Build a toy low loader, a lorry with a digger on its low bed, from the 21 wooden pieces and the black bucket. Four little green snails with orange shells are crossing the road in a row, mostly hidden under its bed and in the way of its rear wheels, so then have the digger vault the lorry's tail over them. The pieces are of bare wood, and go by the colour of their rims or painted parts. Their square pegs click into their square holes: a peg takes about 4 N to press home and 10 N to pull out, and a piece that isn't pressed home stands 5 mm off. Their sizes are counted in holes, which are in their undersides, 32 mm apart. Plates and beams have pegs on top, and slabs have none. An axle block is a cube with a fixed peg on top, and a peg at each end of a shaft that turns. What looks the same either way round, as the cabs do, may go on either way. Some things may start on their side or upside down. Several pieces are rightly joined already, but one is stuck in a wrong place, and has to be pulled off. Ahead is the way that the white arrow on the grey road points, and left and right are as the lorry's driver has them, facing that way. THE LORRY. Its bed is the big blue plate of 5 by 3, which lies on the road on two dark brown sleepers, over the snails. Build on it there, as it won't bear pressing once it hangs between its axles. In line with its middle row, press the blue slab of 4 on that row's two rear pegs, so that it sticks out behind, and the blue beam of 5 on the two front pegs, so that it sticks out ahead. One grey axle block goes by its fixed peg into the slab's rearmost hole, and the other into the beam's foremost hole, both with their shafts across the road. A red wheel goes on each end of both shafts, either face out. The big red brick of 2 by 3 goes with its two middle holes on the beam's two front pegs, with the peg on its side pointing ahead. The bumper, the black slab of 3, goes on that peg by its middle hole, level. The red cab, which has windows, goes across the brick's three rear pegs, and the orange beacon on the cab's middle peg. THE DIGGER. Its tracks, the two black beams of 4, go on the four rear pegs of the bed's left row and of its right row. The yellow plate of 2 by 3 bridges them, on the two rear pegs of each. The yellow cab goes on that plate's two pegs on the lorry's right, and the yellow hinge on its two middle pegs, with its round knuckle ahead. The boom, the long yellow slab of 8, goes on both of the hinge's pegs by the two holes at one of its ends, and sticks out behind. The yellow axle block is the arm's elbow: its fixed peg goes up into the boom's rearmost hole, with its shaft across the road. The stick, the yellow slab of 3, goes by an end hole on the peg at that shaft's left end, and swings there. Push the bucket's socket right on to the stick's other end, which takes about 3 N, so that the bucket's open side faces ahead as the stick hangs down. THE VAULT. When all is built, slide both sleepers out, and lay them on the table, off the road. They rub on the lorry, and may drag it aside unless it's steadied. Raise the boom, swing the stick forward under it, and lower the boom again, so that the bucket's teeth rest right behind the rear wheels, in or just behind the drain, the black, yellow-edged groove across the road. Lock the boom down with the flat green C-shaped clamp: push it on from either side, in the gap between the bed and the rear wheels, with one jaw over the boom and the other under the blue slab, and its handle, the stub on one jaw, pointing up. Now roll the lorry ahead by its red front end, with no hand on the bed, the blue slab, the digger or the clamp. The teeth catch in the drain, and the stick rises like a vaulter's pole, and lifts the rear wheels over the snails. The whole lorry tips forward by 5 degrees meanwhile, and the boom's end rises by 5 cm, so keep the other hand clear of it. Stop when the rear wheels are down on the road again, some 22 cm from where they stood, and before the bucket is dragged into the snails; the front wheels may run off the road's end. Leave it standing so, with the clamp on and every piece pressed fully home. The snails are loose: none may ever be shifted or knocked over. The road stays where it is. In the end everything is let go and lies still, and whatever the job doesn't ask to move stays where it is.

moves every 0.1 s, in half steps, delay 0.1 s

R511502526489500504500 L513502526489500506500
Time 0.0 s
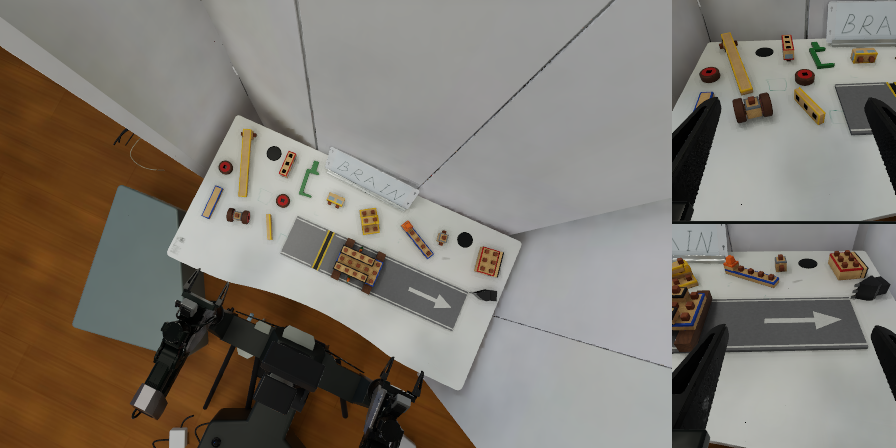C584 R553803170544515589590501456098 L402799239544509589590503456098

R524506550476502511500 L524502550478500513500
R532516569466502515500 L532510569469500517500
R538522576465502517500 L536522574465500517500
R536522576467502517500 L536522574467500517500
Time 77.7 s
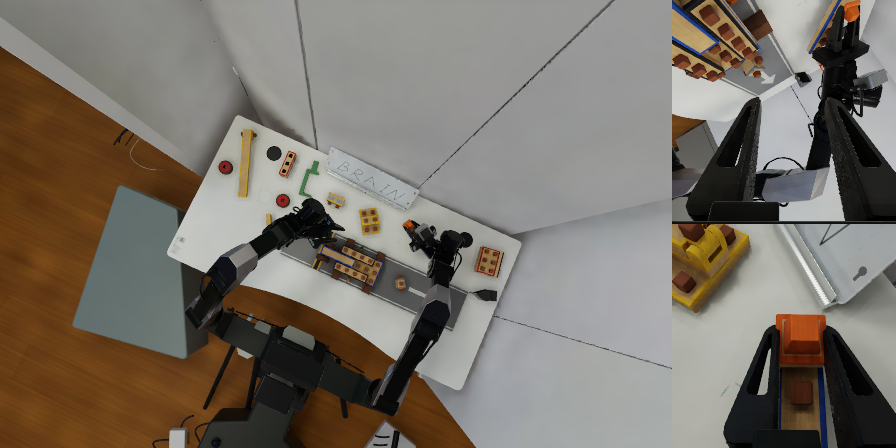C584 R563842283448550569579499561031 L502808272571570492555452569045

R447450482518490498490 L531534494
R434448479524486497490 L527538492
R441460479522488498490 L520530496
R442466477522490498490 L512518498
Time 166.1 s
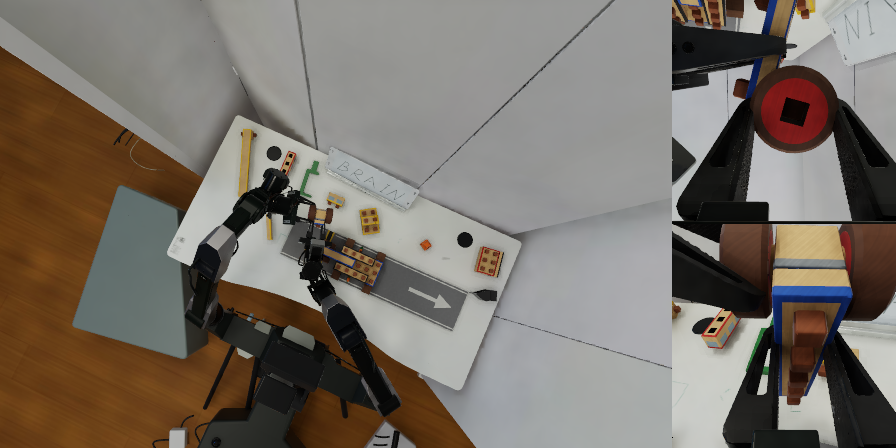C584 R484813286514504599598516485031 L480804289577563488516499599051

R438492488502480500490 L525494483501510494490
R440492488502480500490 L525494483500508492490
R440492488502480500490 L525494481500508492490
R447494488502482500490 L523494483501508494490
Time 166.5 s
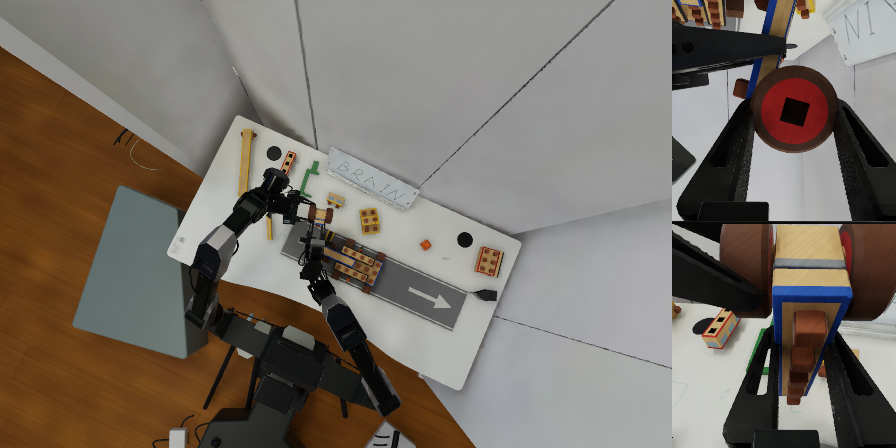C584 R484814287514505599598516485031 L480804289577563488516499599051

R453494489502484500490 L519492484501506496490
R457494490502486500490 L518492486501506496490
R463496491502488500490 L514494487501506496490
R468496494500490500490 L512494489501504496490
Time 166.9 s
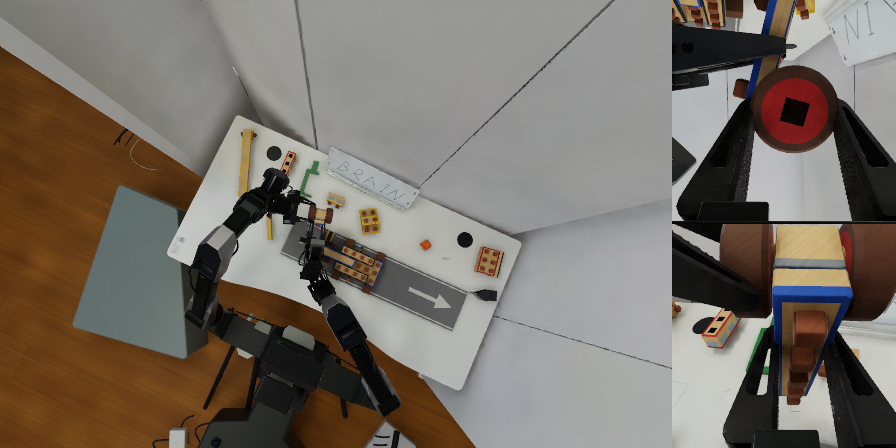C584 R484814286514505599598516486031 L480804289576563488516499599051

R470498494500490500490 L512494489
R470496494502490500490 L513492491501504496490
R470496494502490500490 L513492491501504496490
R470496494502490500490 L512494489501506496490
R470498494500490500490 L512494489501506496490
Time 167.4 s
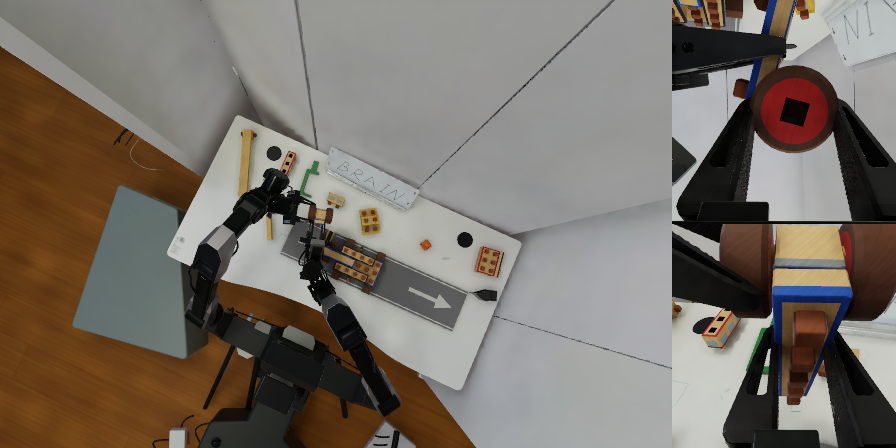C584 R484813286514505599598516486031 L480804289577563488516499599051

R470496494500490500490 L512494489
R470496494500490500490 L512494489
R470496494502490500490 L512494489
R470496494502490500490 L512494489
R470498494502490500490 L512494489
R489502498500496500490 L504496497500502498490
R509506502500502500490 L496498503498500500490
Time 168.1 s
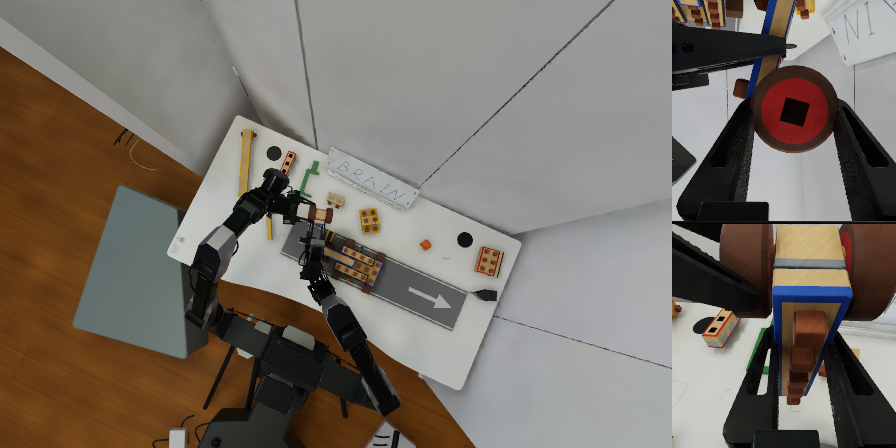C584 R484813286514504599598517486031 L480804289576563488516499599051

R507506503 L498500502498500500514
R502504502 L498500502500500500510
R500506500 L500500500502502500508
R500504500
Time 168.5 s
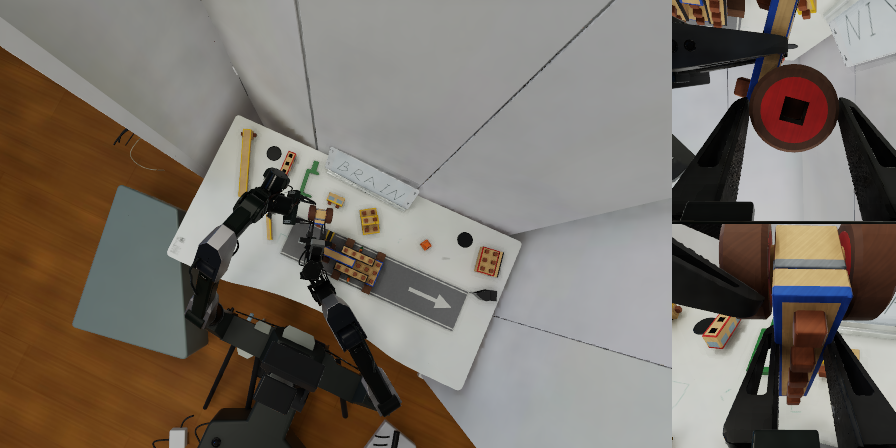C584 R484814286514504599598517486031 L480804289576563487516500599060

hold
hold
R514494489492506510490 L475480505
R528486476486514521490 L453462510
R525472481491512516490 L458464513
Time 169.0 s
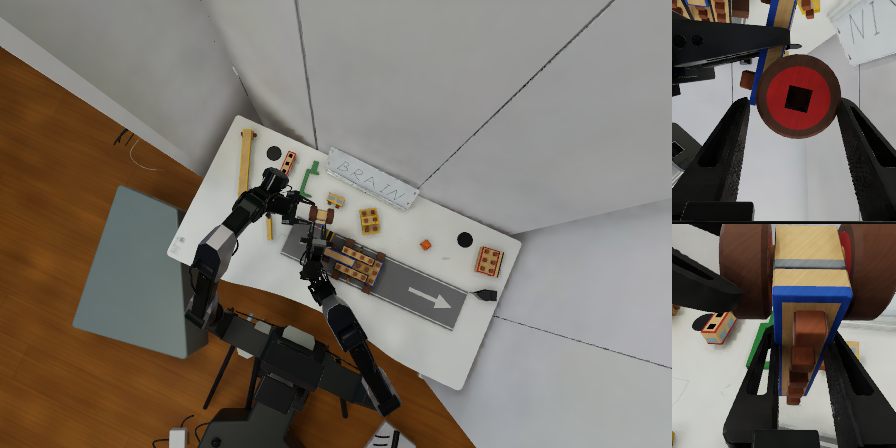C584 R486816284517512598596522480031 L476802289576564485518501598060

R527460480492512520490 L480474510
R533468473487516527490 L496488501
R540470467485518528490 L500496500
R543466469485520528490
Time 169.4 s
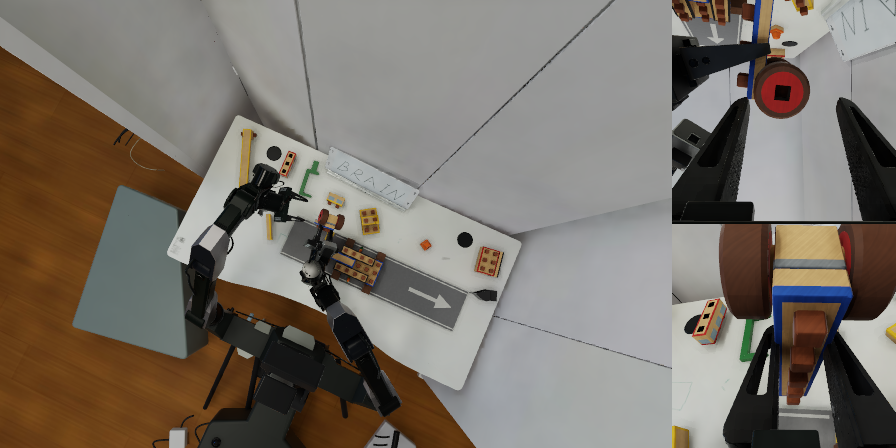C584 R493812279525527593587537466031 L474799290576564487517500599060

R545472468485520528490
R545474468485520528490
R545478470485520528490
R543480473485520528490
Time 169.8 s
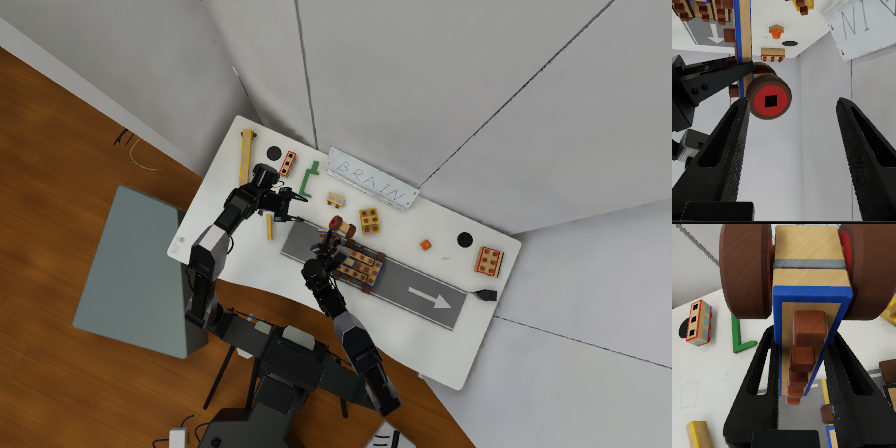C584 R500811273530542586574546452031 L474799290576563487517500599060

R541484473485518528490
R543488471485518528490
R543492471485520528490
R543492471483520528490
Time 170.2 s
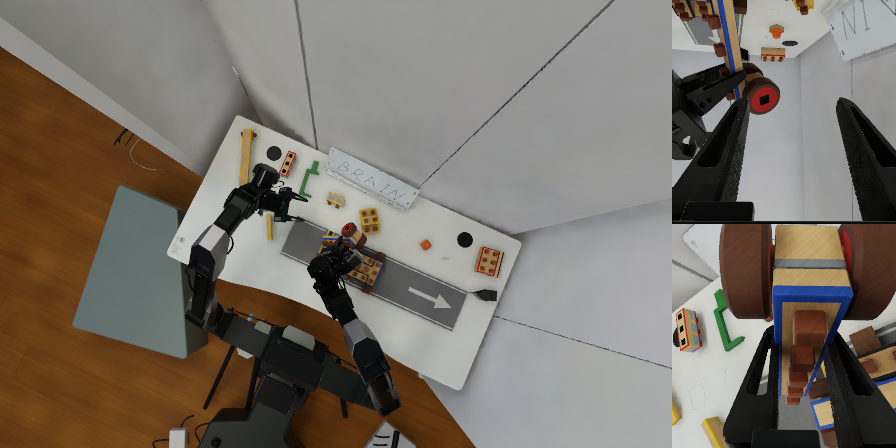C584 R507811266531558576557552437031 L474799290576563487517500599060

R543494471483520528490
R543496473485520528490
R543498471485520528490
R543500471485520526490
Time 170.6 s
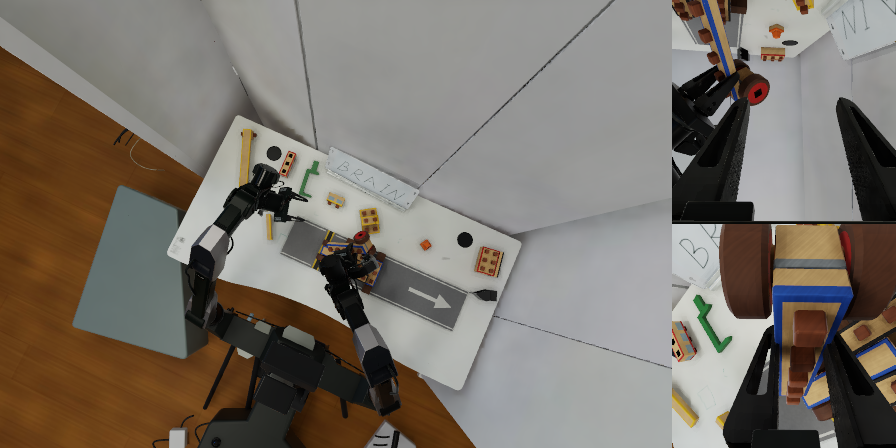C584 R515813260527573563537553424031 L474799290576563487517500599060

R543500471483520526490 L518506478513506505500
R541500471483520528490 L538512456525512511500
R540500474487518525490 L554514436527516513500
R538502476488516523490 L559514437527516511500
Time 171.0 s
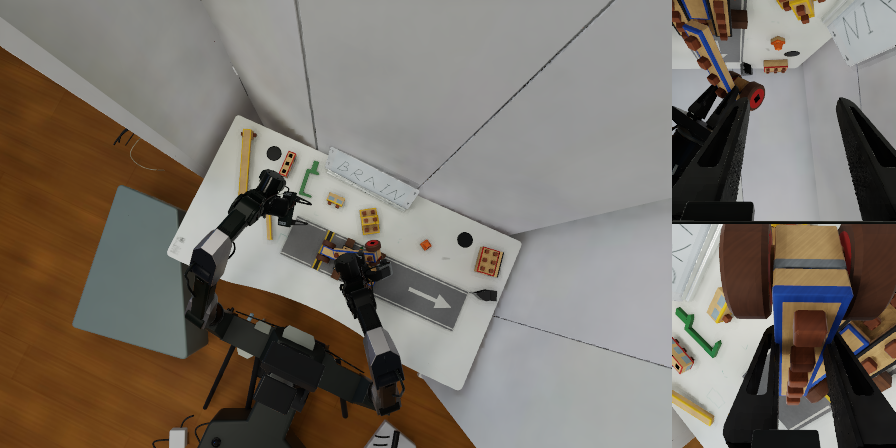C584 R522814254519584551516548414031 L479801285571570492522488597060

R531502480489514518490 L547514452520514508500
R531506480489514517490 L547518452518512509460
R528508478488514519490 L550524453522512510460
R529506480489512517490 L549524451520512510460
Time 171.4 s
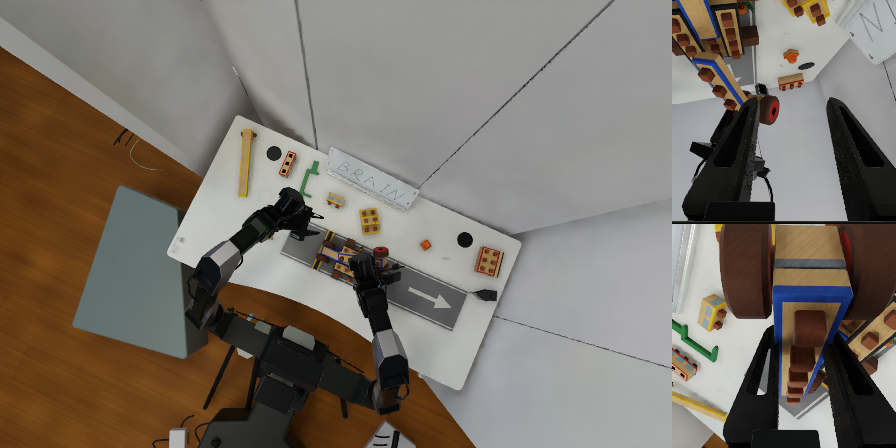C584 R528816249510591541500541409031 L489805276565576499532474591021

R531506480489514518490 L551524449518514511472
R530510478488514521490 L553526450521514512486
R530512478487514517490 L550526453518512511500
R528516478487514517490 L551530451518512511500
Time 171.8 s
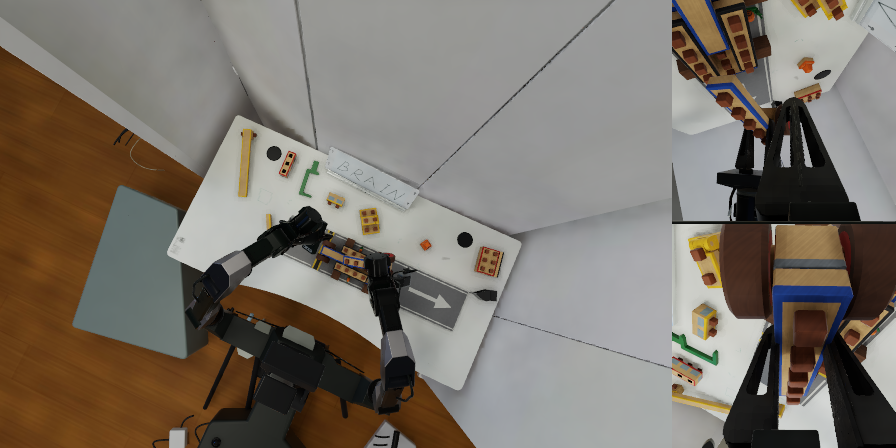C584 R532818246502594534489534407031 L497809268560580504540465585000

R528520476486514519490 L554530452523512512500
R530520478487514517490 L552528453520512510500
R530524478485514517490 L553530450518514511500
R528528476486514521490 L553534450521514512500
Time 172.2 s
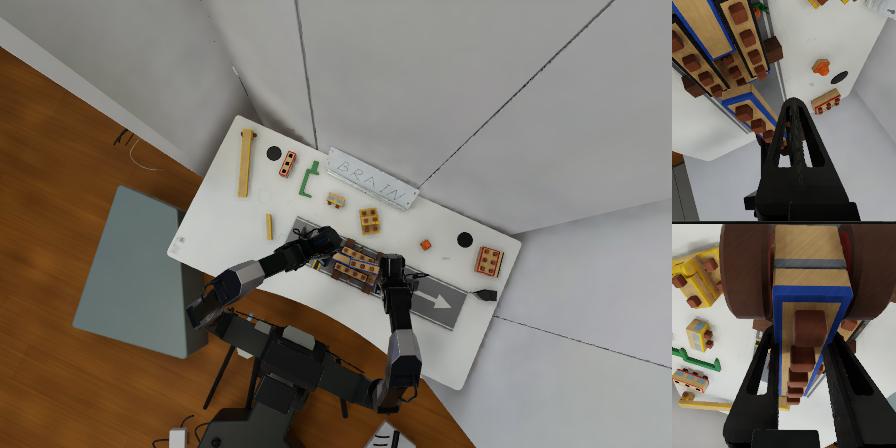C584 R537821241490596526475523406031 L507812260555582514549454574000

R528526476485514517490 L550532453519512512500
R530530476485514517490 L551536449519512514500
R527534474484514522490 L553536450521512514500
R528532476485512517490 L550536453518512511500
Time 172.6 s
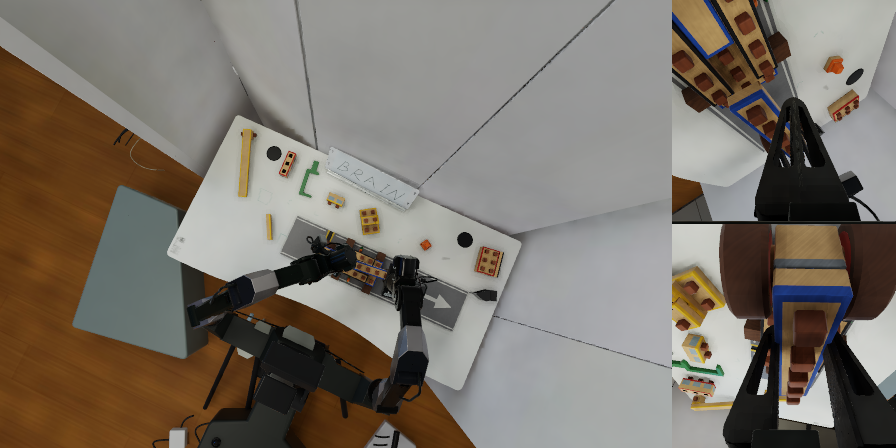C584 R542825238480596520466513407031 L515815253551583522557448564000

R523540481488510513490 L546538454517512511500
R515544485492508512490 L541534459517510513500
R514542487492506510490 L538530466515508511500
R510534488493504507490 L532530469510508508500
